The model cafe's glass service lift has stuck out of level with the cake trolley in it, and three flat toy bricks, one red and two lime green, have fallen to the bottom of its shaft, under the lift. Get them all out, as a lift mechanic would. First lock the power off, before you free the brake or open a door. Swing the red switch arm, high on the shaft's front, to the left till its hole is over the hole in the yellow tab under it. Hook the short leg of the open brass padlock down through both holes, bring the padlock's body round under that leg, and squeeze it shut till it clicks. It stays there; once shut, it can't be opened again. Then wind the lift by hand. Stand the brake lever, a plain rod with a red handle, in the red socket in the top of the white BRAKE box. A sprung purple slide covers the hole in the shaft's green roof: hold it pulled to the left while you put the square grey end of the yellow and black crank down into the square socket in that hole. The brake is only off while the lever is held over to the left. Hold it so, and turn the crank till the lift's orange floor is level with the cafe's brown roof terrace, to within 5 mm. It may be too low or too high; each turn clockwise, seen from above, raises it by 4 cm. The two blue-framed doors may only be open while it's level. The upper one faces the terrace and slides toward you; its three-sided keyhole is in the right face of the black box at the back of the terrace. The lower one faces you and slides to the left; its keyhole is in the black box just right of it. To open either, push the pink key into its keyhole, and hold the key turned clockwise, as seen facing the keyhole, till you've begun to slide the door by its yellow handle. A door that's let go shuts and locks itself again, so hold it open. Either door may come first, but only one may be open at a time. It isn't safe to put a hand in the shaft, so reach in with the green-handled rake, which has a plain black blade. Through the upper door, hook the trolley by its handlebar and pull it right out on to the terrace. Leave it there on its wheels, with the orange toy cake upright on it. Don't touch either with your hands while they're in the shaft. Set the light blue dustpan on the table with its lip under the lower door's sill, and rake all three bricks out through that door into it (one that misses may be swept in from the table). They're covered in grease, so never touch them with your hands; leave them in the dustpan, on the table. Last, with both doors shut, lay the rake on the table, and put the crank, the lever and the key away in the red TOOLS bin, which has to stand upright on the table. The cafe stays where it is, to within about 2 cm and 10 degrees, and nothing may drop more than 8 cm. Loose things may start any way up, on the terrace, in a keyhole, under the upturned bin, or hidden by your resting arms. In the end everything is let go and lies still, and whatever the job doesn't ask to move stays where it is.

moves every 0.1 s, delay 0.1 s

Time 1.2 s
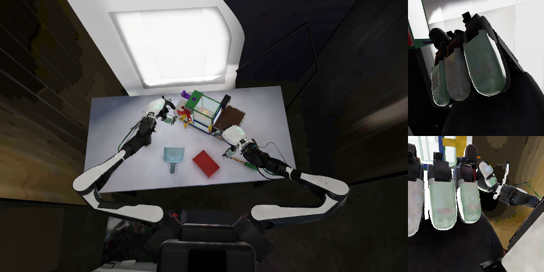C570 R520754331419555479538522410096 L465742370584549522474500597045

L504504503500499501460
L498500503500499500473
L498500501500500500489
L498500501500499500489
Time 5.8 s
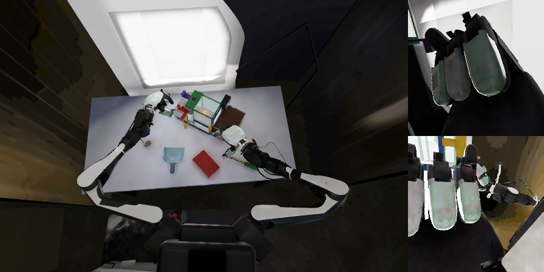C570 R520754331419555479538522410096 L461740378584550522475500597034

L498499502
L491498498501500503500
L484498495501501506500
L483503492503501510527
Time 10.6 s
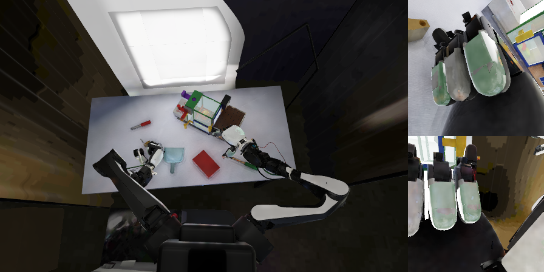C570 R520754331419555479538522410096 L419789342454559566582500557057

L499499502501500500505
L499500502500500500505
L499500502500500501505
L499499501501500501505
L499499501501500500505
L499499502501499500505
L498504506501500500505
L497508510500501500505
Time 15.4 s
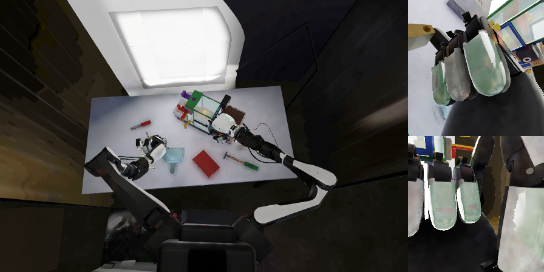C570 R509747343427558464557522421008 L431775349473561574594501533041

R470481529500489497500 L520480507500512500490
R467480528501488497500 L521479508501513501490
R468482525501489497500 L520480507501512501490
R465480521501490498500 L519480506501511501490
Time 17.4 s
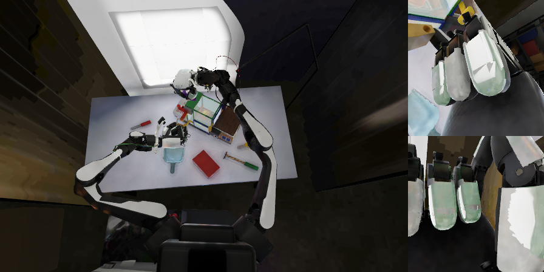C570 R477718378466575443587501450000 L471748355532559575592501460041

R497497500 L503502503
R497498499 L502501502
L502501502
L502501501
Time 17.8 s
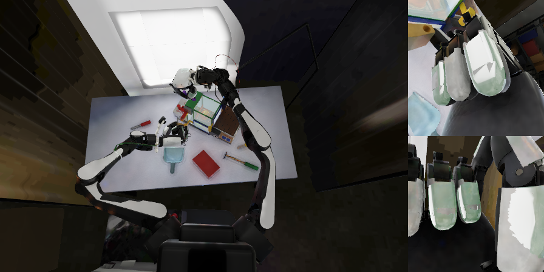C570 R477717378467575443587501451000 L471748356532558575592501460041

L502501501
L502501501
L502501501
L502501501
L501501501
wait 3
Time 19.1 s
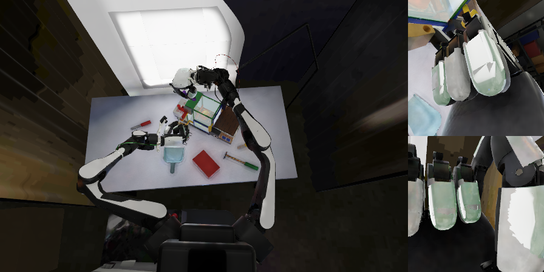C570 R477717378467575443587501451000 L473750357531559575592501461041

L502500501
L501502500
L501506500
L501508499
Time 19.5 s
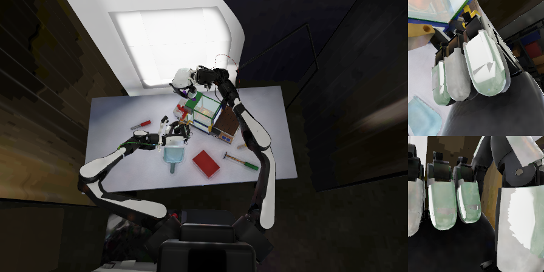C570 R477717378467575443587501451000 L474750358530559575592502462041

L501509499
L501506500
L501506500
L501506500
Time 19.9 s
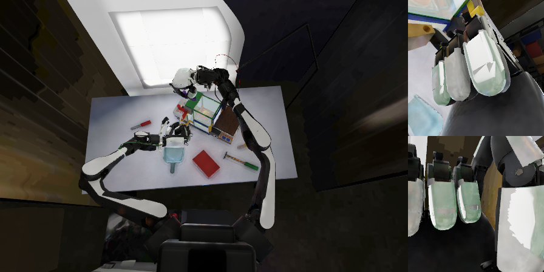C570 R477717378467575443587501451000 L474753357530559575592502462041

L500505500
L500503500
hold
hold
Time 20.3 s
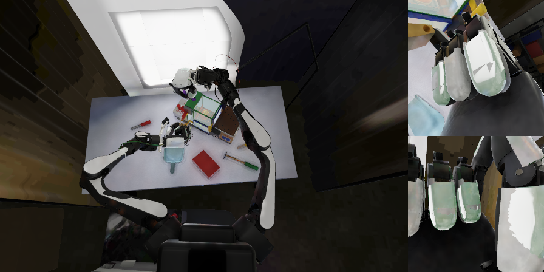C570 R477717378467575443587501451000 L474755358530559575592502462041

hold
L497501501
L494503502
L491503505
L490502508
L491500511
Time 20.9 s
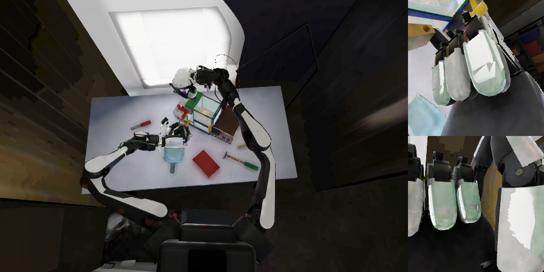C570 R477717378467575443587501451000 L473755358532559574592500460041

L491500512
L493499513
L497499512
L499499509
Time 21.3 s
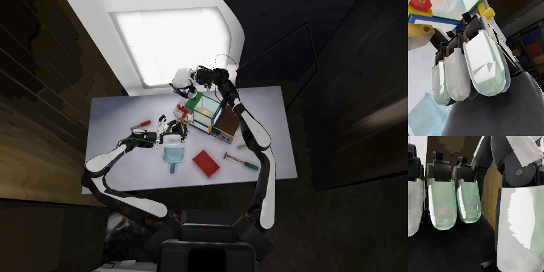C570 R477717378467575443587501451000 L469756362530559575592501462041

L501499508
L502499508
L502499508
L502499505
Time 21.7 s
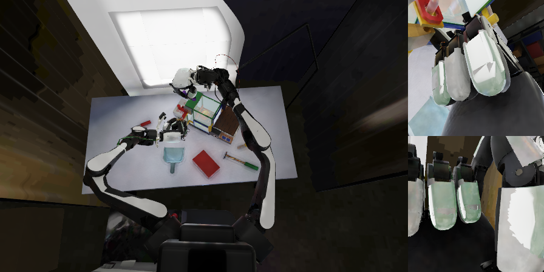C570 R477717378467575443587501451000 L469756365530559575592502462041

L501499502
hold
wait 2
R498511496497498498500
R496522493494497496500
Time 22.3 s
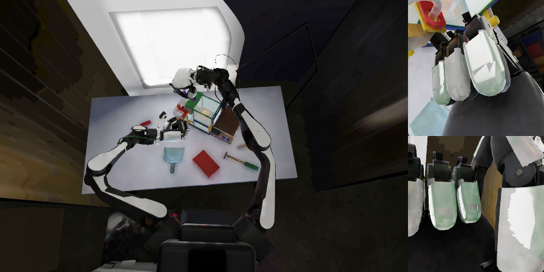C570 R477717378467575443587501451000 L470756366530559575592502462041

R494533490492497495500
R492539487491496493500
R492536487491496494500
R489525484493496496500
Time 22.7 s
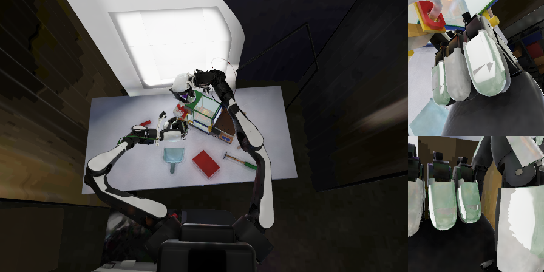C570 R476727375473571435589492455000 L470755366530559575592501462041

R487515481495496498500
R488510481496495499500
R491507485497496499500
R495506490498497499500
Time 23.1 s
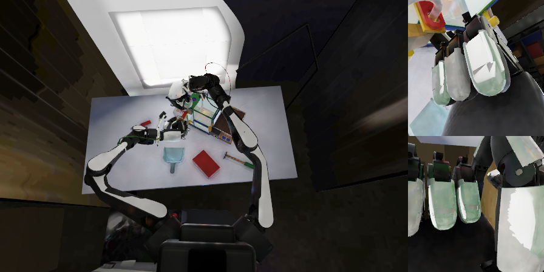C570 R472732369479567429591487460000 L470755366530559575592501462041

R496507493
R497509494
R498509494499499499500
R500509496
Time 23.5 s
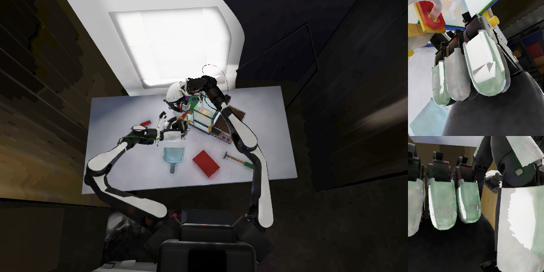C570 R469734367481566427592486463000 L470755366530559575592501462041

R500509497498499500500
R500507497
R501505498
R501504500
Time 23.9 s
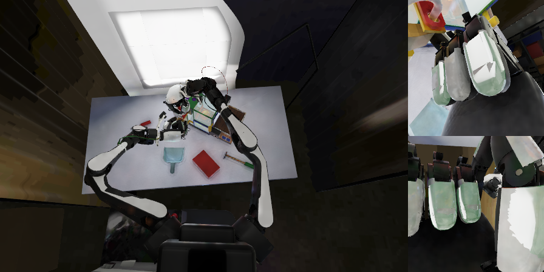C570 R469736366481565426592486464000 L470755366530559575592501462041

R500502500
R501502500
R501502500
R501502499
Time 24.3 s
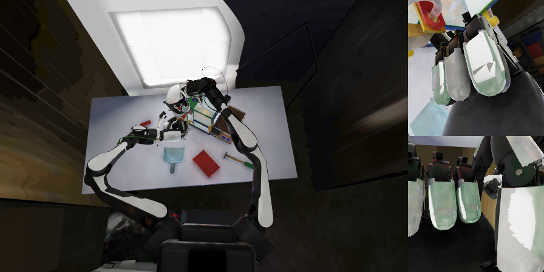C570 R469736366481565426592486464000 L470755366530559575592501462041

R501502500
hold
hold
hold
R501502500
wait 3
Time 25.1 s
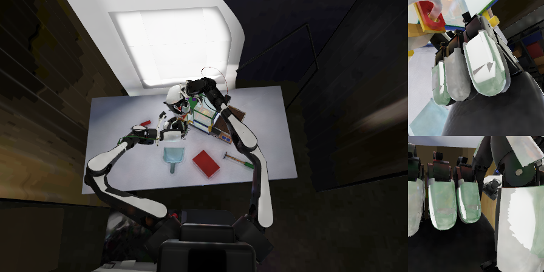C570 R469737366481565426592485464000 L470755366530559575592501462041

hold
R498502498
R497504497
R497506497
R499507499
R501508500 L500500501
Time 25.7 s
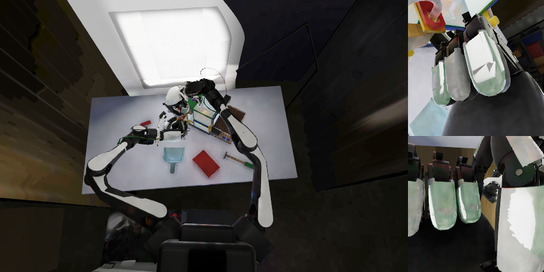C570 R468738365482565426592485464000 L470755366530559575592501462041

R502509500 L500499501501499499490
R502509500500500499500 L500498501
R503511499 L501497500
R503511499 L500497500
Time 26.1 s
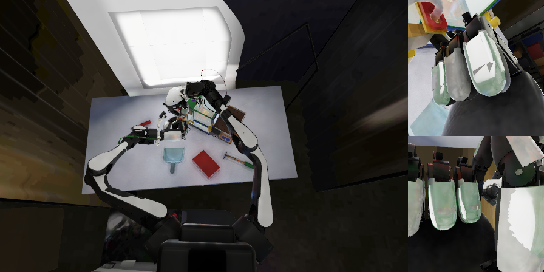C570 R468739365480564426592486464000 L470756366529559575593502463041

R504511499500500497500 L500495501
R505512499500499497500 L500493501502500498490
R505512499500499497500 L500492502502500497490
R505513499500499496500 L500492502502500497490
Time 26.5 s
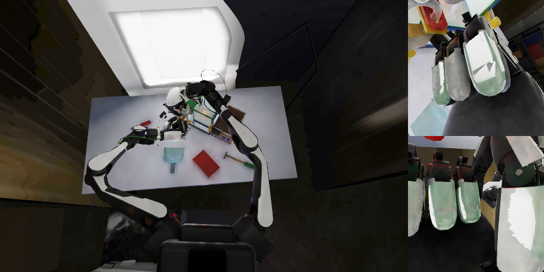C570 R468740365480565426592486463000 L470756366529559575593502463041

R505513499500499496500 L501492501
R505513499500499497500 L501493500
R506513500500500497500 L501493501
R506512500500500497500 L500493501
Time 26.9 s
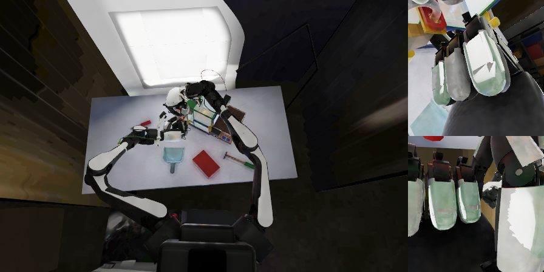C570 R468740365481565426592486464000 L470756366530558575593501462041

R505512500500499497500 L500493501
R506512500500499497500 L501493501
R506512499500500497500 L501493501
R506511499500500497500 L500493501
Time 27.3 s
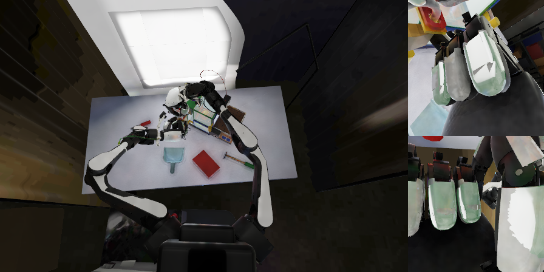C570 R468741365481565426592486464000 L470756366530558576593501462041

R507511500500499496500 L500493501
R507511500499499496500 L501493501
R506511499499499497500 L501493501
R506511499500499497500 L500493502
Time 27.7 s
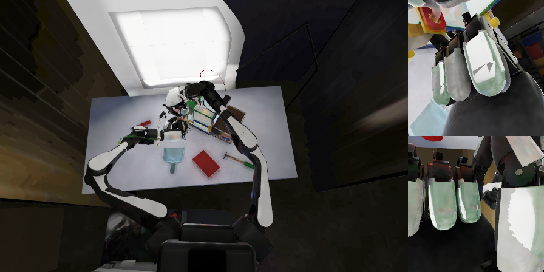C570 R468741365481565426592486464000 L470756366530558576593501462041

R507511499500499497500 L500493502
R507511500500500497500 L501493501
R507511500500500497500 L501493501
R507511500500500497500 L501493501
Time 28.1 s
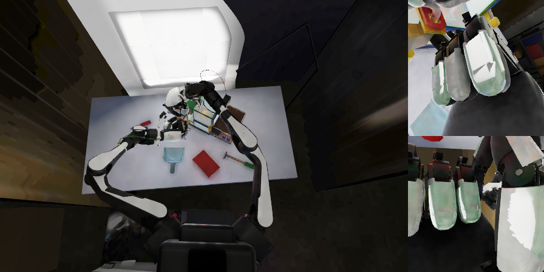C570 R468741365481565426592486464000 L470756366530558576593501462041

R507511500500499497500 L501493501
R507511500499499497500 L501493501
R507511499499499497500 L501493501
R506511499500500496500 L501493501
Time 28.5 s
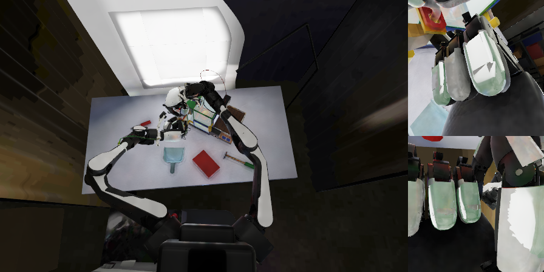C570 R468741365481565426592486464000 L470756366530558576593501462041

R506511499500500496500 L500493501
R507511500500499497500 L500493501
R507511500500499497500 L500494501
R507511499500499497500 L500493501
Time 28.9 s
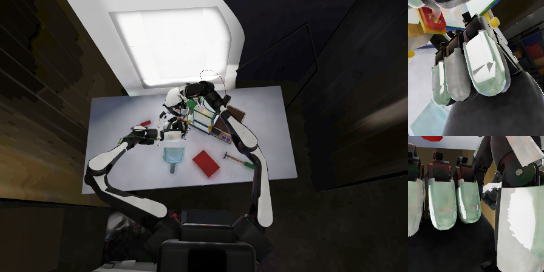C570 R468741365481565427592486464000 L470756366530558576593501462041

R507511500499500497500 L500493501
R508512500499500497500 L500493501
R508514499500499496500 L500493502
R508515500500499496500 L499493502
R509516500500499496500 L500493501
R509517499499499496500 L500493501
R509518500499499496500 L499493502
R509518500500500495500 L499493502
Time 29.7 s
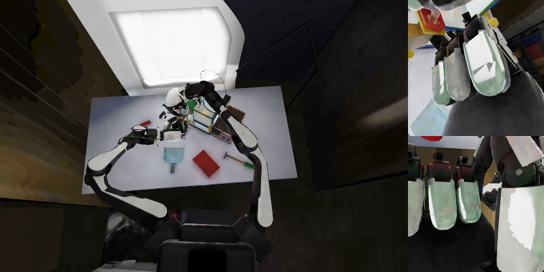C570 R467741365481565426592487464000 L470755366530558576593501462041

R509517500500500495500 L499496502
R510517500500499495500 L499496502
R510517500500499496500 L500495501
R509517500500499496500 L500495501
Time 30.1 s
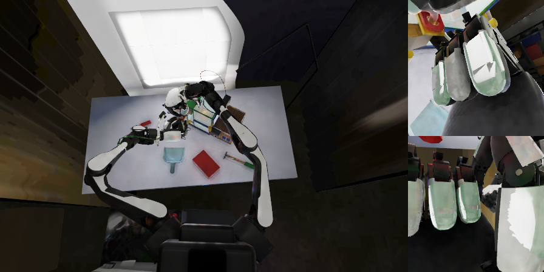C570 R467741365480565426592486464000 L470755366530558576593500462041

R510516500500499495500 L499495502
R510516500500499495500 L499495502
R509516500500499496500 L500495502
R509516500500499495500 L500495501
R510517500500499495500 L500495501
R509516500500499496500 L499495502
R509516500500499496500 L499495502
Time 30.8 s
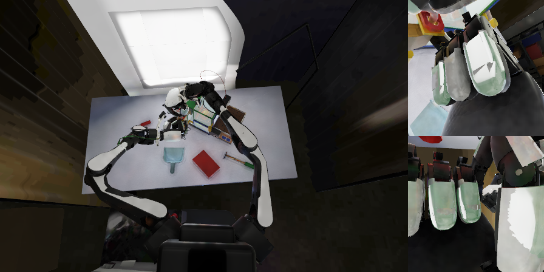C570 R467741365481565426592486464000 L470755366530558576593501462041

R510517500500499495500 L499495502
R509509500500500496500 L500498501
R508500501500500497500 L500502500500500500490
R507494502 L500505500499500501490
R506488502 L500508499
R505490502 L501507499
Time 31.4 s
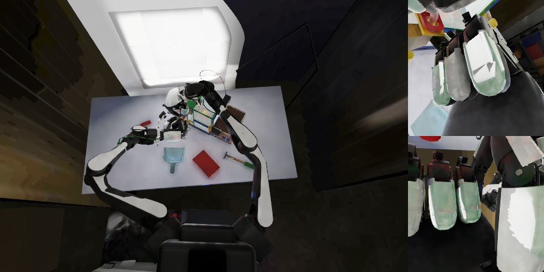C570 R468740364482565426592484464000 L470754366531557576593500462041

R501487503500500501500 L500507499
R498485502 L499507499498500502490
R498485501 L499507499498500502490
R496488500 L500507499498500502490
